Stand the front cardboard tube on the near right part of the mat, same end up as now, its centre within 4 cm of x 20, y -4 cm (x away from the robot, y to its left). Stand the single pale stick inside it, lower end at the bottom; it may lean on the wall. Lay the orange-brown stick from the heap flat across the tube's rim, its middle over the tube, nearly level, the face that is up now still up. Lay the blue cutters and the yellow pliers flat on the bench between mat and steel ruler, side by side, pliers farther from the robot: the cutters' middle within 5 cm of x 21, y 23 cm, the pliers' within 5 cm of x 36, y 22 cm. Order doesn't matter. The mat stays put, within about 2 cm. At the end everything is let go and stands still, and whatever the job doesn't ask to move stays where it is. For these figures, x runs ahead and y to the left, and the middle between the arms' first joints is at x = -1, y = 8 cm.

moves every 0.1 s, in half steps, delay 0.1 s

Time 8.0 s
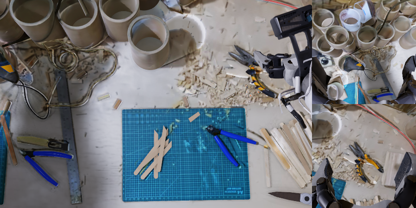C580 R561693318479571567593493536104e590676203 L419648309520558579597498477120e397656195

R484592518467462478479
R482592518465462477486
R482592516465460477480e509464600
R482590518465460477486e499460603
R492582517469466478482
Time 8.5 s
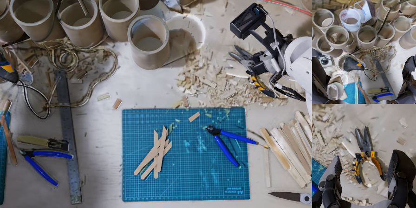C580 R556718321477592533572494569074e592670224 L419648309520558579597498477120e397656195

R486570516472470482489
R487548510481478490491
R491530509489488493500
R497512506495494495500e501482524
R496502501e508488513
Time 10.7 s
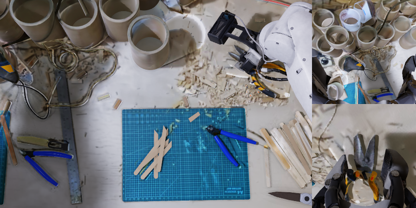C580 R554738323483598511555500583057e588661243 L419648309520558579597498477120e397656195

R496504499e505494505
R494506499e507494505
R500508498
R502508496
R500500500
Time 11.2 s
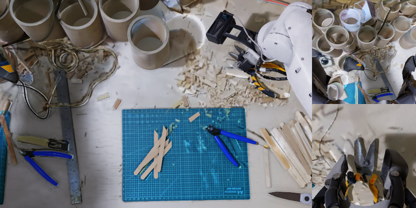C580 R553738324483598511554500584057e588660244 L419648309520558579597498477120e397656195

hold
hold
hold
hold
R496498499
R498496500
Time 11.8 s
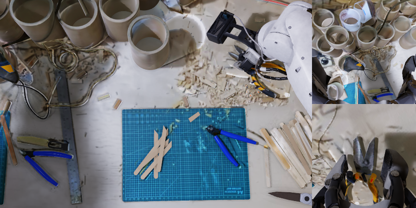C580 R553738324483598511555500584057e588660244 L419648309520558579597498477120e397656195

R498496500502500502460
R498496500502500502460
R502498500500500500460
R504498502500500500472
R502498502500500500472
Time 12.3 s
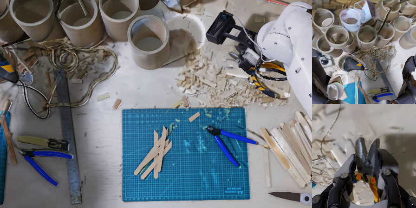C580 R553738324483598511554500584029e589660243 L419648309520558579597498477120e397656195

R500498502502500500472
hold
hold
hold
hold
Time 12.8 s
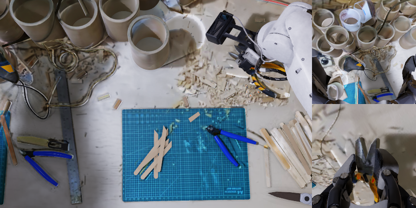C580 R553738324483598511554500584029e589660243 L419648309520558579597498477120e397656195

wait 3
R501484496
R499466494
R479446477500508500490
R458434462500514500490
R423448438500522502490
R403466425500532502490e502520470
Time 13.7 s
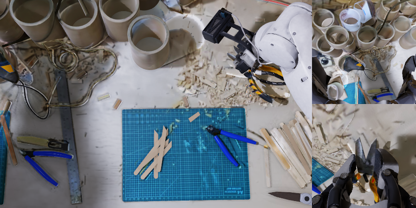C580 R548727318485598513562499578029e591662239 L419648309520558579597498477120e397656195

R386480415500532502490e489520478
R388482417500528500490
R382486429498528502490
R373490436498528504490
R371496451500526502490
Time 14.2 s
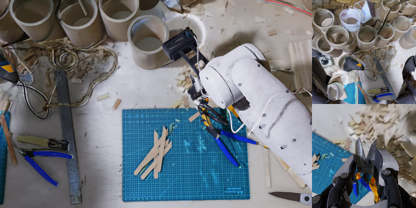C580 R522722301489598517584500554029e584667235 L419648309520558579597498477120e397656195

R370498463500524500490e426488541
R364504475498522502490e404486538
R363508487500520500490
R364512493500522500490
R362516491498522502490
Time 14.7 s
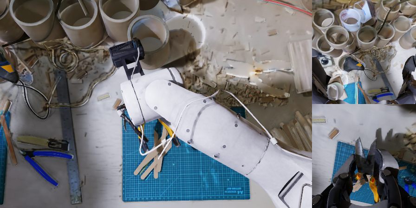C580 R494722295492598519594501534029e566665242 L419648309520558579597498477120e397656195

R382526493498520502490
R402536496498518502490
R438548498498516500490
R460552499498514500490
R482542498496510499490
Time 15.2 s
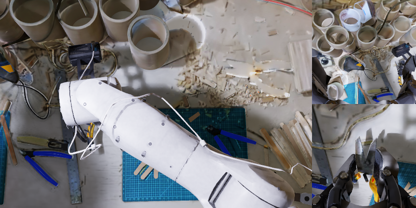C580 R467731296494598521599503516029e536659239 L419648309520558579597498477120e397656195

R491530495496504499490
R494512499
R494502497
R494496497
R494496497
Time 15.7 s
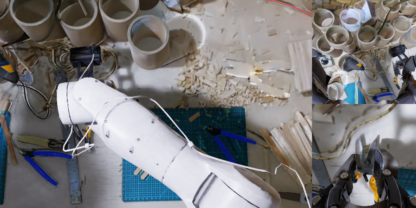C580 R466737296495598520599502512029e531656238 L419648309520558579597498477120e397656195

R494498497
R496500498
R496498498
R496498499
hold
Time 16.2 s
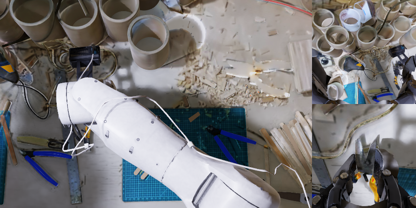C580 R465736295495598520599502513029e531656238 L419648309520558579597498477120e397656195

hold
R500500500500500500516
R500500500500500500516
R501480494500494500514
R501460490500488500500
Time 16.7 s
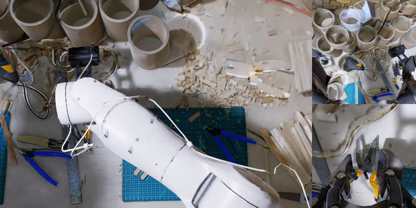C580 R465735295495598519599503514042e532656238 L419648309520558579597498477120e397656195

R536442472504468499509
R569436452504452497509
R573452451506454497511
R557464461506464499507
R531484480502482498500
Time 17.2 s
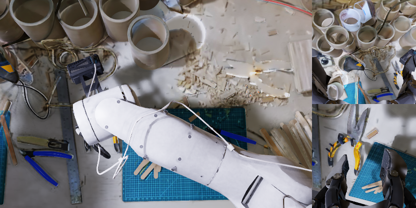C580 R475722286490598519590501543055e551664241 L419648309520558579597498477120e397656195

R513496494
R502502498
R502502498
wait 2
R500498500502498500500e504500502
R491492505506492501500e505494509
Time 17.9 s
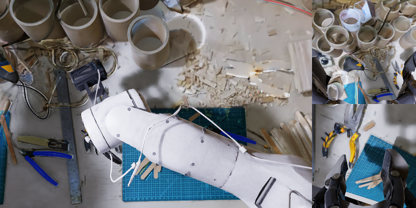C580 R477721284489598519588500547057e556664242 L419648309520558579597498477120e397656195

R477482509514482504500e506486519
R466472512520472505500e508478529
R459468507522464505500e509468537
R455468502526458503500e512460546
R459474493526452501500e514452550
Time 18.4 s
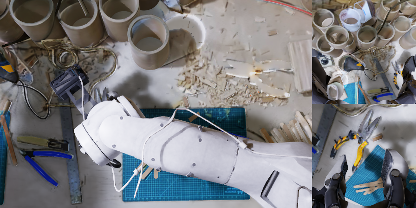C580 R469715285480594529576496565057e558659248 L419648309520558579597498477120e397656195

R466484482524448501500e518444553
R479496471522446499500e521436553
R499512464519446496500e523428553
R523530459511448491500e524422549
R553544460505454489500e526416546
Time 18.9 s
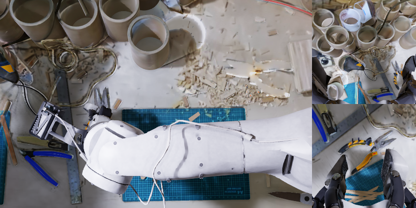C580 R462714276464588531539484591057e562644260 L419648309520558579597498477120e397656195

R581554466500462486500e529412542
R610558476494470483500e530408536
R631554486490478483500e531406528
R648546497488490482500e529406522
R655534505486500482500e529408514
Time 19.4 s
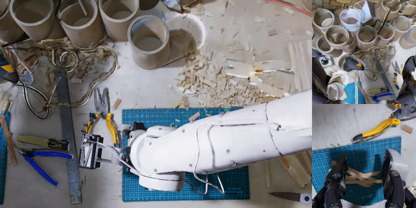C580 R485728267467593515510488599057e569623269 L419648309520558579597498477120e397656195

R656522514488508484500e527412507
R649510521490514487500e528418502
R638500522489520489500e527424497
R622490524493522493500e523432493
R604486521495522495500e521442493
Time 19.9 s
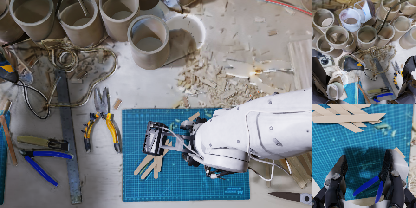C580 R520732270478597506520498598057e575604270 L419648309520558579597498477120e397656195

R584486519497520496500e517454492
R559488515498516498500e511468493
R533492508500510500500e507480495
R514496504e504492499
R504498501
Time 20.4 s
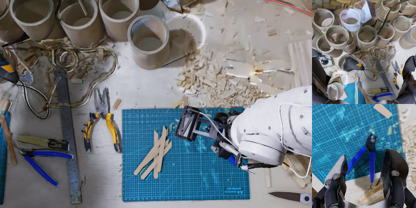C580 R535729273481598507533500594057e578594268 L419648309520558579597498477120e397656195

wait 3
R500506498
R500512498
R502514498
R502514502
R502514502500498498500
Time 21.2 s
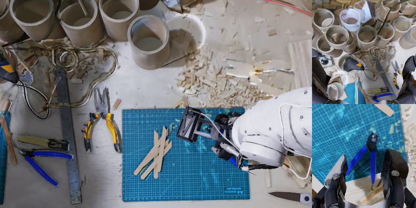C580 R536731272481598506534500594057e579596269 L419648309520558579597498477120e397656195

R500514502
R500514500
R500516498
R500514500
R500514500
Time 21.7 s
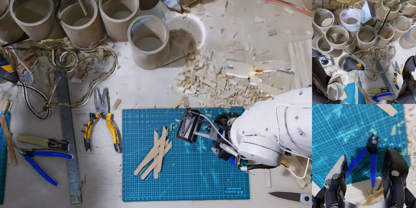C580 R536734272482598506533500594057e578598269 L419648309520558579597498477120e397656195

R500514502
R500514500
R498512502
R498510502
R498508502
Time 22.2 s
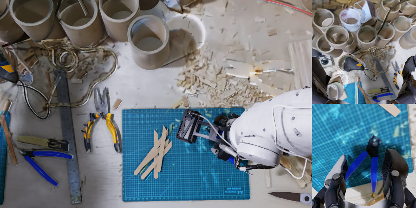C580 R536737272482598506533500594057e577601270 L419648309520558579597498477120e397656195

R500506502
R500506502
R500506502
R498506500
R498506500
